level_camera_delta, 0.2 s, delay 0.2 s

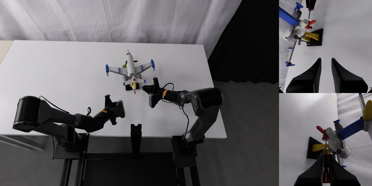R 52 794 484, -78 35 51, -8 -87 49, 9. L -104 803 379, 34 60 72, 19 70 -68, 20. Camera 918, 2 87 49, 100 -2 0

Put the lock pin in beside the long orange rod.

R495501499500500500491 L500500500500500500501
